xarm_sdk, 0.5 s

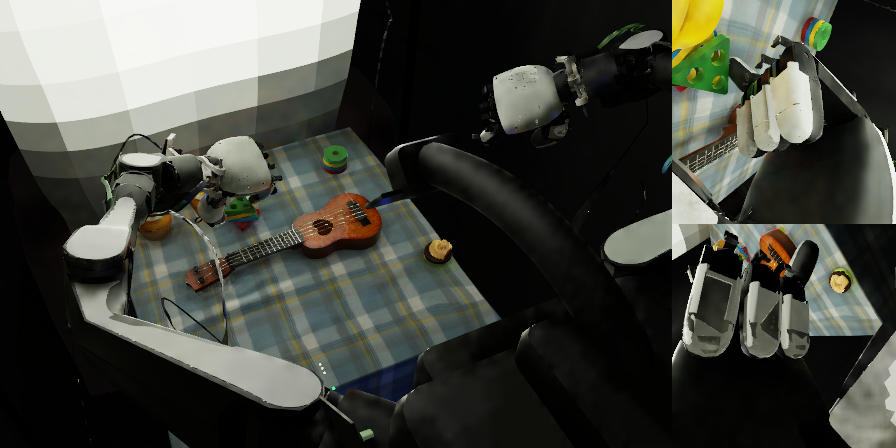R 414 -367 153, 1 0 -100, -45 -90 -1, 58, tips 40 116 72, 44 36 86, 26 79 3, 39 82 -12, 57 74 -22. L 568 58 35, 3 -5 -100, 19 -98 5, 48, tips 22 -109 82, 23 -40 88, 19 -76 14, 35 -75 4, 52 -75 -7. Camera -245 248 857, 62 -29 -73, -42 -91 0
right.set_servo_cartesian([413.5, -367.3, 153.4, -179.7, -0.2, -26.5])
right.set_gripper_position(533)
right.move_thumb(39.6, 116.3, 71.7)
right.move_index(44.0, 36.2, 85.5)
right.move_middle(25.9, 79.4, 3.4)
right.move_ring(39.1, 81.9, -12.1)
right.move_little(56.6, 73.6, -21.6)
left.set_servo_cartesian([567.9, 58.1, 34.6, 176.9, -1.3, 11.2])
left.set_gripper_position(434)
left.move_thumb(22.0, -109.3, 82.1)
left.move_index(23.0, -39.8, 88.0)
left.move_middle(18.7, -76.0, 14.2)
left.move_ring(35.1, -75.4, 3.6)
left.move_little(51.9, -74.9, -6.9)

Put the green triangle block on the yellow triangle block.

right.set_servo_cartesian([413.5, -367.5, 153.5, -179.6, -0.3, -26.6])
right.set_gripper_position(554)
right.move_thumb(39.7, 115.8, 71.7)
right.move_index(44.1, 36.7, 85.4)
left.set_servo_cartesian([540.5, 73.7, 124.1, 176.3, -1.3, 11.0])
left.set_gripper_position(526)
left.move_thumb(21.7, -111.3, 82.3)
left.move_index(22.8, -37.8, 88.5)
